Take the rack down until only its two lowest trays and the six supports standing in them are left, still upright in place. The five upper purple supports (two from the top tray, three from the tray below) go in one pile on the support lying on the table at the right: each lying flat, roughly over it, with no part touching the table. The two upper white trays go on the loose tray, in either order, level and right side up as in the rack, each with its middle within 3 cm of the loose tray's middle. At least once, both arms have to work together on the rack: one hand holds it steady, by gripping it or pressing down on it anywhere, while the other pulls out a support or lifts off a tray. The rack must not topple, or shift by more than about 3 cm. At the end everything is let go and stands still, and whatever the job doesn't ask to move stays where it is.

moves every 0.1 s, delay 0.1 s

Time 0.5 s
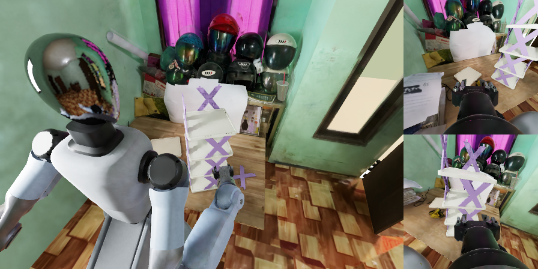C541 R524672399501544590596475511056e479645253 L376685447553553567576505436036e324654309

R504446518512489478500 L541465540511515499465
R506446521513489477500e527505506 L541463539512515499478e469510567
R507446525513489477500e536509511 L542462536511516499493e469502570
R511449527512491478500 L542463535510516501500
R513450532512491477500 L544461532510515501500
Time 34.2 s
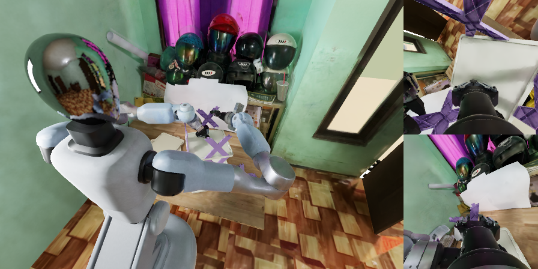C541 R515651483454538580581554521031e559619332 L511691460544586524423550460000e387626439

R537474486510489481490 L498502500
R541478488510488479490 L498502500
R540485489509488478490 L499502500
R538491489509488478490 L499502500
R537496488508488478490 L498502500
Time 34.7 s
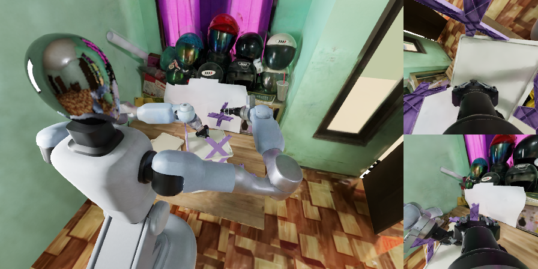C541 R532642475450543575586514549031e560613329 L511691460544586524423550460000e387626439

R535503488506488478490 L498502500
R533507488506488478490 L499502500
R530514488505487478490 L499502500
R528520486504487478490 L498502500
R524526487503486478490 L498502500
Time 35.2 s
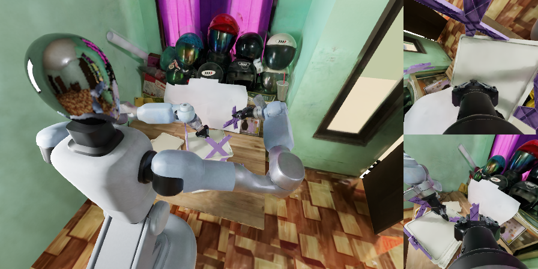C541 R548648468454556568568474568031e561610329 L511691460544586524423550460000e387626439

R521531486502486478490 L499502500
R518537486501486478490 L499502500
R516541485500485478490 L498502500
R513546484499484478490 L498502500
R511551484499484478490e499510500 L499502500
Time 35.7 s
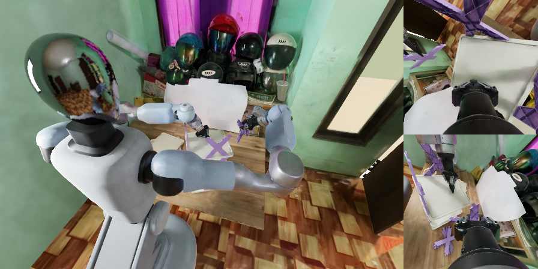C541 R558667461464573558530450581031e561611330 L511691460544586524423550460000e387626439

R508555484499484479490e499513499 L499502500
R505556485499484480490 L498502500
R505558485498483479490 L498502500
R503561484498482480490 L499502500
R501562484498481481490 L499502500
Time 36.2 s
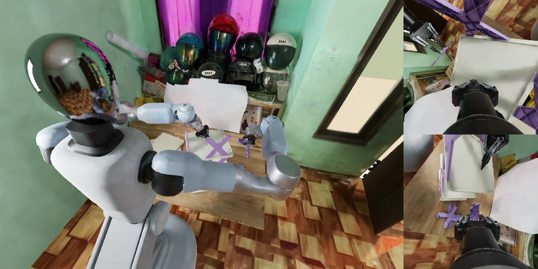C541 R564696453480585549483448584031e560615330 L511691460544586524423550460000e387626439

R503563483498481481490 L498502500
R502561485498481481490e496519503 L498502500
R502562485498481481490e496521504 L499502500
R501560487499481483490 L499502500
R503559486498480483490 L498502500
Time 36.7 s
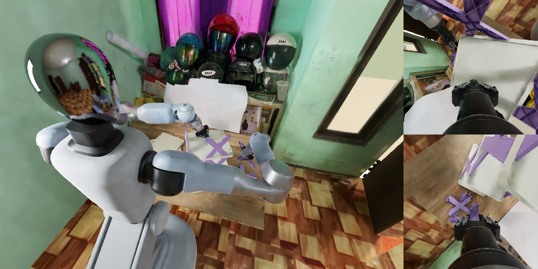C541 R567727447497590543438464570031e558623332 L511691460544586524423550460000e387626439

R507557487498480482490 L498502500
R507555488499480483490 L499502500
R508554488500480483490 L499502500
R510553488500480483490 L498502500
R507549490500484486490 L498502500
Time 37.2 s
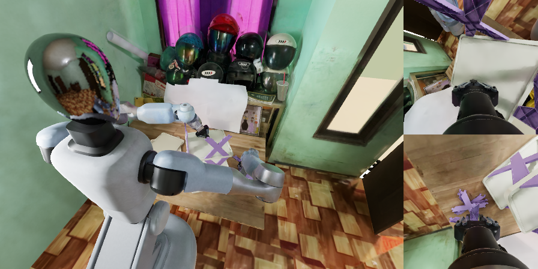C541 R572753442510588546408490539031e555631337 L511691460544586524423550460000e387626439

R506545493500487489490 L499502500
R504538495500493494490 L499502500
R503533495e488523508 L498502500
R504520497e491516504 L498502500
R502511498 L499502500
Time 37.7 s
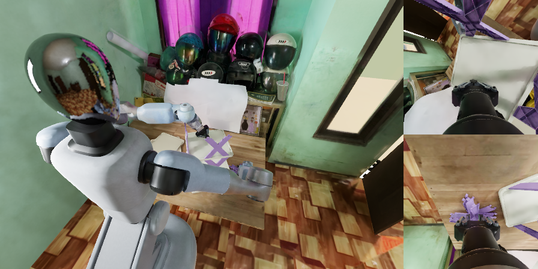C541 R573769441513587548404499528031e551639341 L511691460544586524423550460000e387626439

R503503500 L499502500
R500502499 L498502500
L498502500
L499502500
L499502500
L498502500
L498502500
L499502500
L499502500
L498502500
L498502500
L499502500
L499502500
R500500500500500500525 L498502500
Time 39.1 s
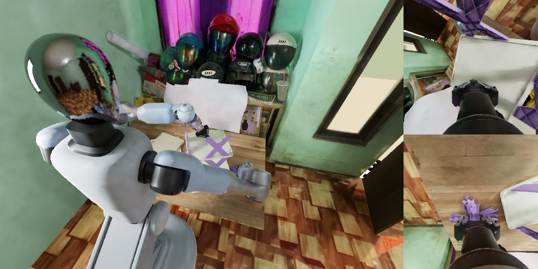C541 R573771441513587548404499528031e550641342 L511691460544586524423550460000e387626439

R500500500500500500525 L498502500
R500499500499500500522 L499502500
R500499500499500500507 L499502500
R499487499 L498502500
R498476495 L498502500
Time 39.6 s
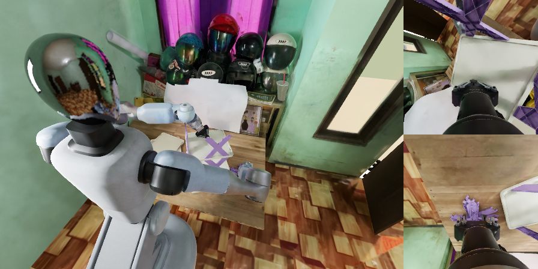C541 R573770440514587547404500528055e552638339 L511691460544586524423550460000e387626439

R497464491502499502500 L499502500
R493459489503498504500 L499502500
R489451483505497507500 L498502500
R483443480506496509500 L498502500
R483441475507495509500 L499502500
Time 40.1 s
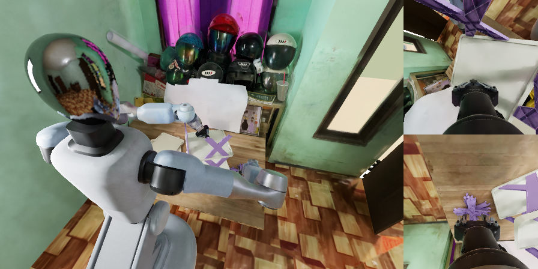C541 R571747432505585553404490525055e557624325 L511691460544586524423550460000e387626439

R479442475507493510500 L499502500
R478442476507493511500 L498502500
R480441479508494511500 L498502500
R479441482507494510500 L499502500
R479441484507494510500 L499502500
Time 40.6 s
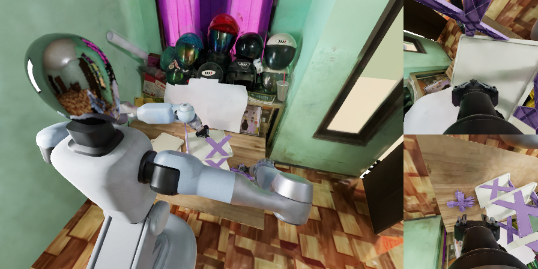C541 R561717421483575563405469511055e558602306 L511691460544586524423550460000e387626439

R477438489507494510500 L498502500
R478439490507495509500 L498502500
R475438493507495509500e488463483 L499502500
R474440493506495508500e488462486 L499502500
R472443493505495507500 L498502500
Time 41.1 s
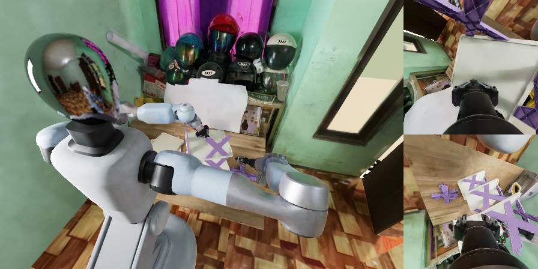C541 R549684417465562570412453497055e552585294 L511691460544586524423550460000e387626439

R470443494505496508500 L498502500
R468443498506496508500 L499502500
R467445501506496508500 L499502500
R470463507505497507500e494487497 L498502500
R475480512504498505500e501496504 L498502500
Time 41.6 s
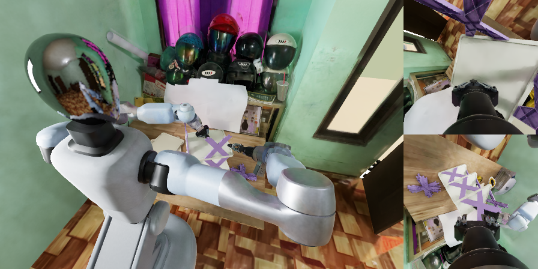C541 R535657417453548574419443486055e547575288 L511691460544586524423550460000e387626439

R484496505501498503500 L499502500
R494499501 L499502500
L498502500
L498502500
L499502500
L499502500
L498502500
L498502500
L499502500
L499502500
L498502500
L498502500
L499502500
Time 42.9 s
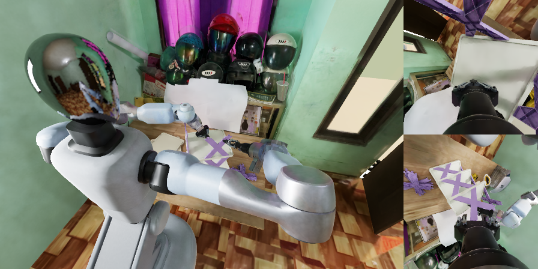C541 R531656418450546573421441484055e547575289 L511691460544586524423550460000e387626439

R495505505500501500500 L499502500
R491510509500502501500 L498502500
R486510512 L498502500
R488510512 L499502500
R491506509 L499502500
R495503505 L498502500
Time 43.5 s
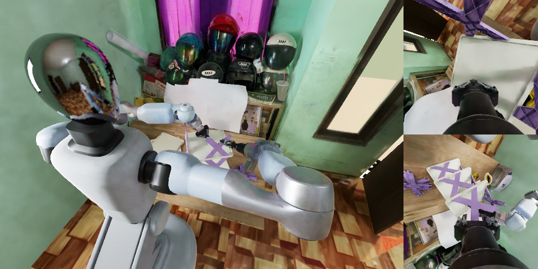C541 R526661423451546574421440485055e549578291 L511691460544586524423550460000e387626439

R498501503500501500460 L498502500
R499500502500501500460 L499502500
R498500501500500500460 L499502500
R499501501499500500469 L499502500
R499498501500500500469 L499502500
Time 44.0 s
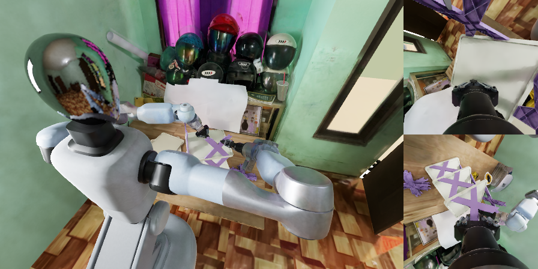C541 R526661424451546574421440486031e550579292 L511691460544586524423550460000e387626439

R500495500500500500469 L499502500
R500490500 L499502500
R500485501 L499502500
R500481502 L499502500
R500481502 L499502500
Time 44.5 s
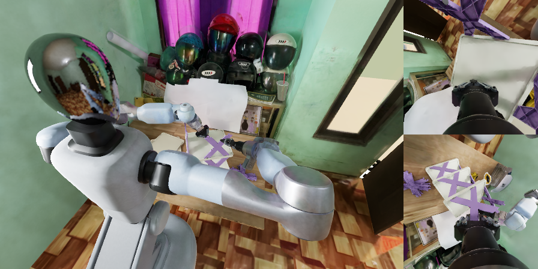C541 R526657424451547574421440486031e549578291 L511691460544586524423550460000e387626439

R499490500 L499502500
R499495500 L499502500
R499498500 L499502500
R499498501 L499502500
R499498501 L499502500
R499498500 L499502500
L499502500
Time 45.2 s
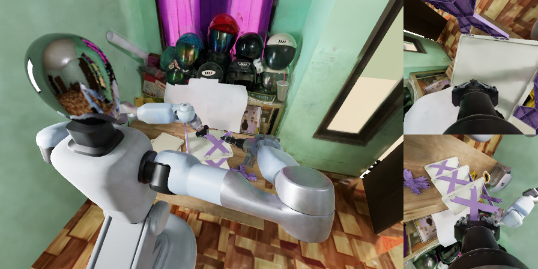C541 R526655424451547574421440486031e547576289 L511691460544586524423550460000e386626440

L499502500
L499502500
L499502500
L499502500
L499502500
L499502500
R509497493498504503490 L496493498
R518493485497508506490 L493484497
R533502476495514510490 L492461499500502500500
R543512470492519513490 L496439501501504499500
R550524469490520514490 L500427514503508500500
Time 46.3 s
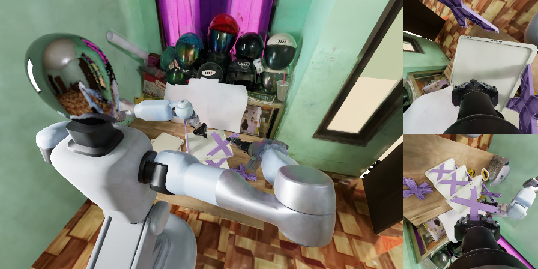C541 R538654416460545580430429505031e544570287 L506681459542588522421547460000e383620441

R550528471491520514490e498486507 L501428522503511502500
R550534474491521515490e503491512 L488441539504512501528
R549538476490520515490 L476455547503514499528
R546541480489519515490 L455484541501511495522
R545542483489520515490 L447502529500510491507
